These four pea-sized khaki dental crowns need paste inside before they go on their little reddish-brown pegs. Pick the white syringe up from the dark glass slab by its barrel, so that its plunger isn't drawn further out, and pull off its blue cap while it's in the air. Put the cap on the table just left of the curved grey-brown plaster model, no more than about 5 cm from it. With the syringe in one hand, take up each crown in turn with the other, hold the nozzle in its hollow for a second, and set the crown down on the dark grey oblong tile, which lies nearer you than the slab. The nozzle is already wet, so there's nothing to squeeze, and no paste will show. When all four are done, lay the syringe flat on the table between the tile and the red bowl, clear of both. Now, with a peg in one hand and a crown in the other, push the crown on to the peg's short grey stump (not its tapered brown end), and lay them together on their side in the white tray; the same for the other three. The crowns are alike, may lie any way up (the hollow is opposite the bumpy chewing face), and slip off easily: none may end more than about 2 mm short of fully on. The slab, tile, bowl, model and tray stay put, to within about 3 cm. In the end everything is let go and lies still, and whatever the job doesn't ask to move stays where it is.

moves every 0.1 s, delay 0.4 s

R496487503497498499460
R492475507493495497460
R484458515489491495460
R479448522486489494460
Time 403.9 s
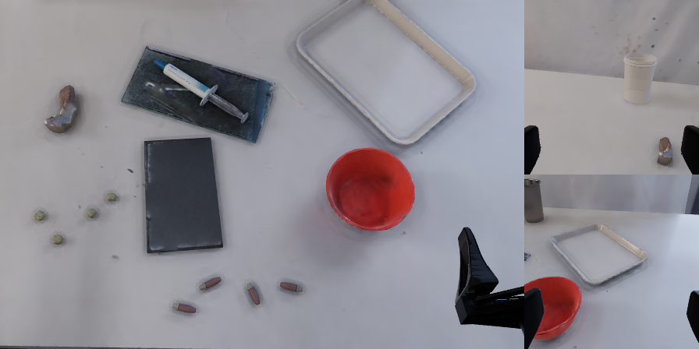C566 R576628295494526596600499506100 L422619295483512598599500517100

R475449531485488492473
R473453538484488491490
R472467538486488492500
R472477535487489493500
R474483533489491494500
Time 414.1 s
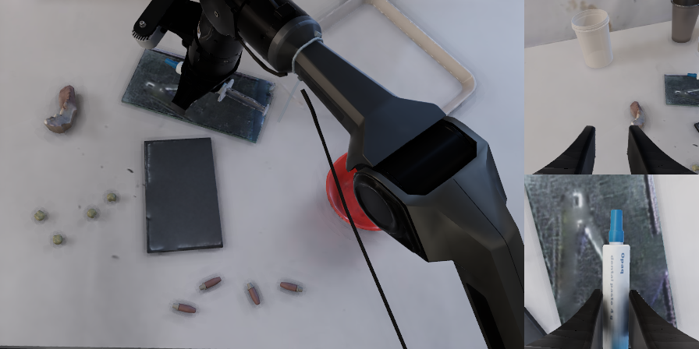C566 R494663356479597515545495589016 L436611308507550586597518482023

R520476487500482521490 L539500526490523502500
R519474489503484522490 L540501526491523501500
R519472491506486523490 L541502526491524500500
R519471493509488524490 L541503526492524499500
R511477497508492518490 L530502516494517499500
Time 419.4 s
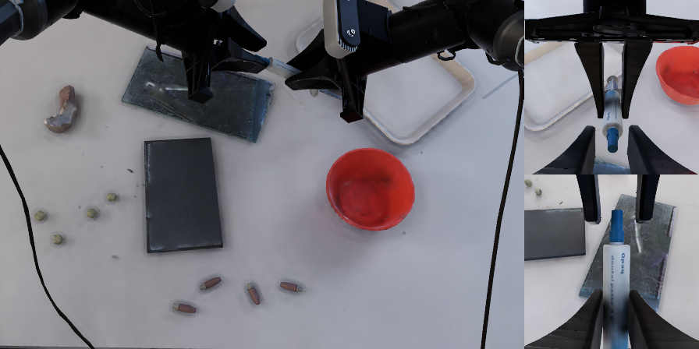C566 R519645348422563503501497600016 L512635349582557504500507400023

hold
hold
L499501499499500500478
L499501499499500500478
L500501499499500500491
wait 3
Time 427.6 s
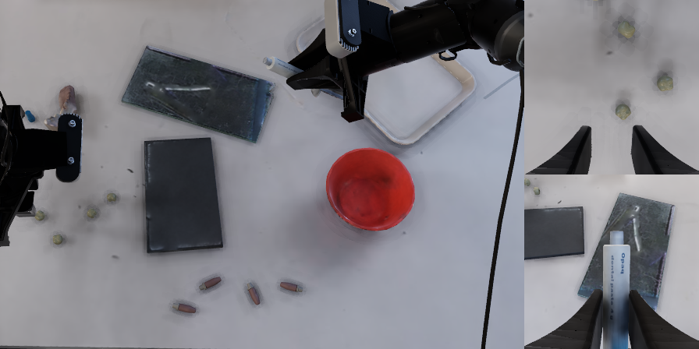C566 R520645348422563504502496600016 L442663312499600499505499400028

L504497497
L504497500
L504497501
L504497501
L504497501
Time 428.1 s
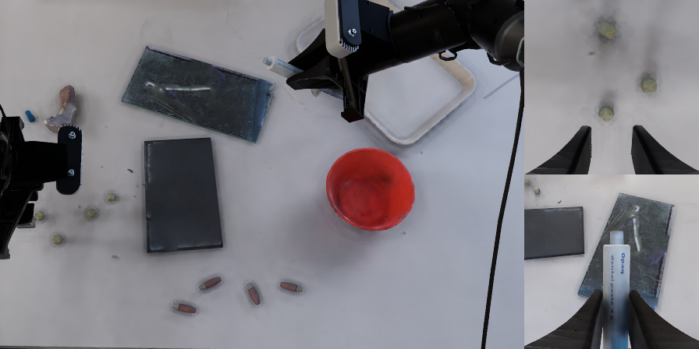C566 R520645348422563504502496600016 L442663308499600498506498400028

L503497501
L502498501
hold
hold
hold
hold
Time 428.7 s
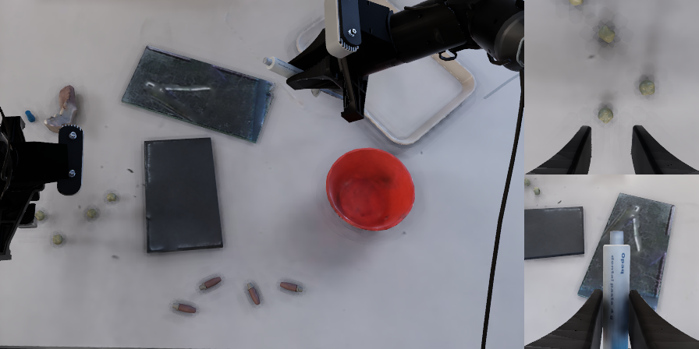C566 R520645348422563504502496600016 L443663309500600499506499400028

L501506502
L502511504
L502511504
L501513501
L500514499
L500514498
L500514498
L500513498
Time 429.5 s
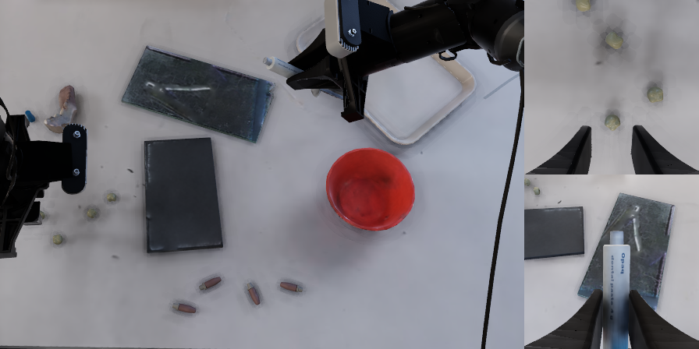C566 R520645348422563504502496600016 L444664310501600501506501400028

L499514498
L499512498
L499509498
L499506497
L499505497
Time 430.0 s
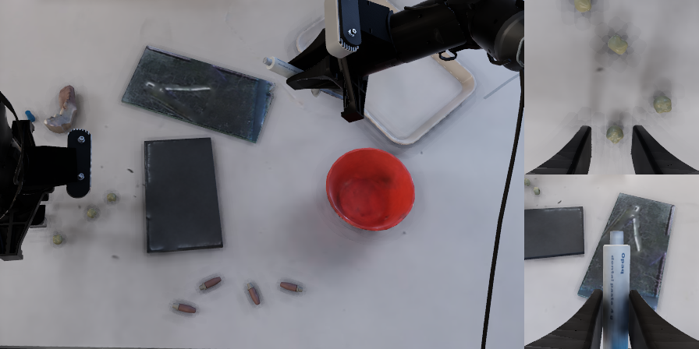C566 R520645348422563504502496600016 L444668310501600501506501400028

L499505497
L499504498
L500502499
hold
hold
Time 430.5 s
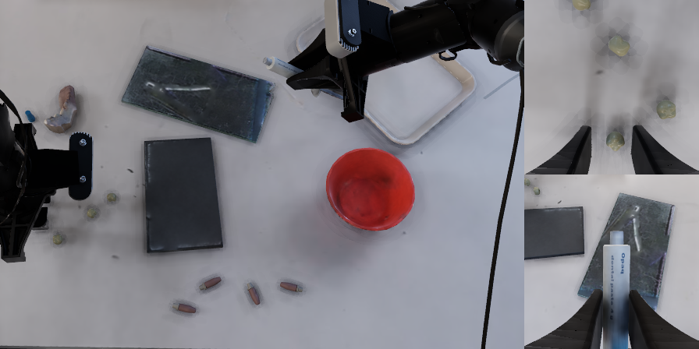C566 R520645348422563504502496600016 L444670310501600501507501400028

hold
L500502500
L500503500
L500503500
hold
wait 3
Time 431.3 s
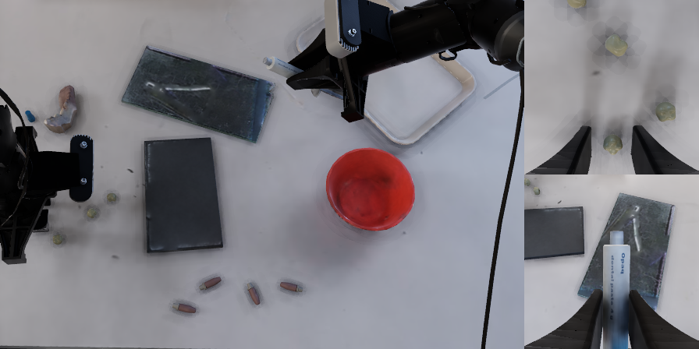C566 R520645348422563504502496600016 L444671310500600500507500400029

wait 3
L500500500
L500499500
L500499500501500500479
L500499500501500500479
L500499500501500500490
L500499501501500500494
L500499501501500500494
L500499501501500500494
L500485501
L501472501
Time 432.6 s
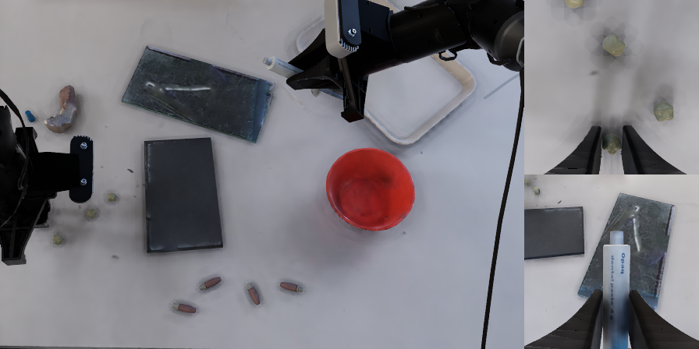C566 R520645348422563504502496600016 L444671310500600499507499400015

L514470507501500494490
L526473513500500490490
L531480515500500488490
L536483517500500486490
L538486517500500485490
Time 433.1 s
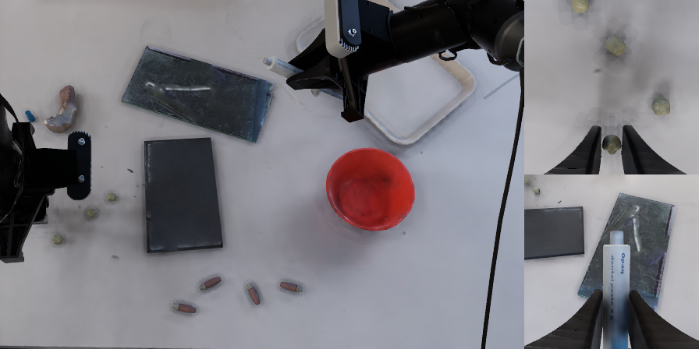C566 R520645348422563504502496600016 L445667310501600501507501400015

L541487518500500484490
L529491513500500488490
L530490513500501488490
L533487515501501487490
L539484519501501485490
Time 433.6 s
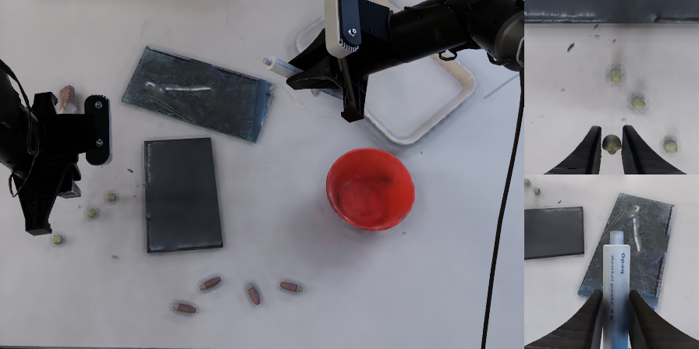C566 R520645348422563504502496600016 L459659318520598504508503400015

L529488514501501488490
L529487514501501488490
L532484515502501487490
L538480519502502484490
L528484513501502488490
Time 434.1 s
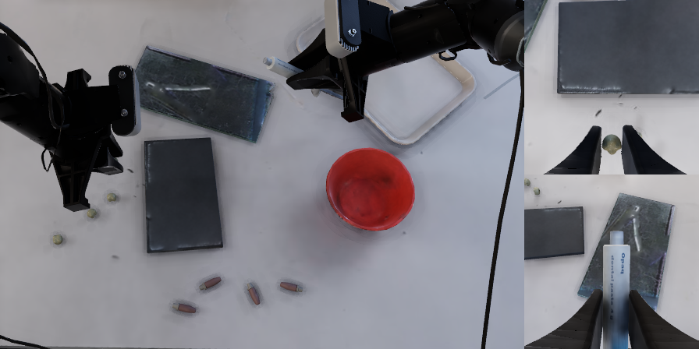C566 R520645348422563504502496600016 L471655324536593508509504401015

L528483514502502488490
L531481515503501487490
L536476519504501484490
L543469524505502480490
L547463528507502478490
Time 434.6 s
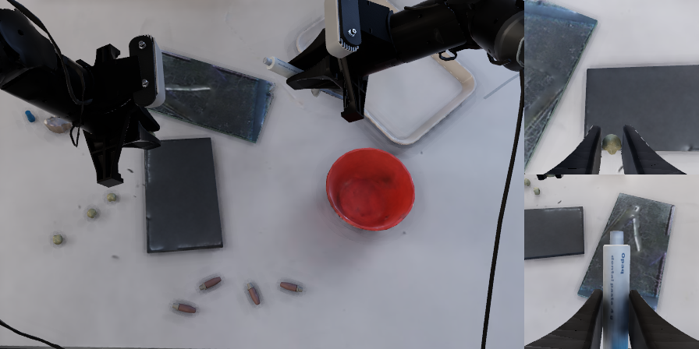C566 R520645348422563504502496600016 L480651330549586511510507401015

L549458529508502476490
L548455529508501476490
L536468520506501482490
L525481511503502489490
L517491505501502494490
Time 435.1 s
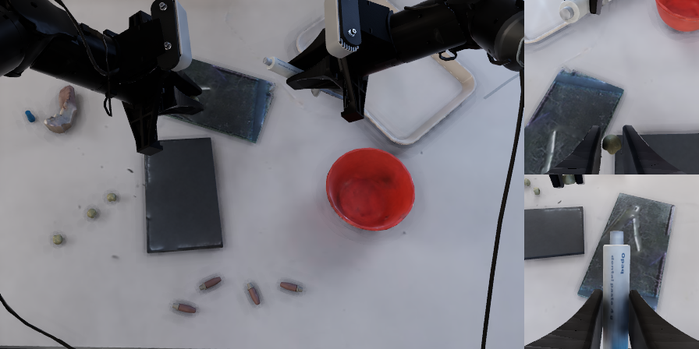C566 R520645348422563504502496600016 L494642339567572517512512401015

L513494503501502496490
L512494503501502496490
L512494504501501496490
L510494504501501496490
L507494504501501497490
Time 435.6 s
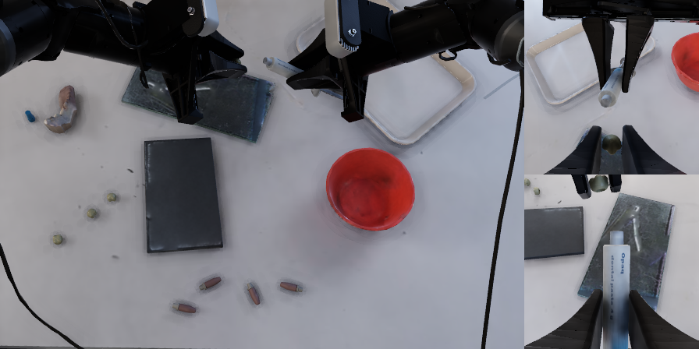C566 R520645348422563504502496600016 L505635346578559521515516402015

L504493504
L503493503
L503494502
L503494502
L503495502
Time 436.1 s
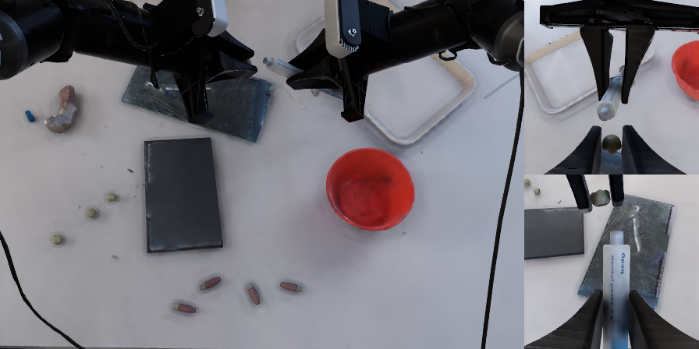C566 R520645348422563504502496600016 L508635346579557521515515402015

L502496500
L501498499
L501499498
hold
hold
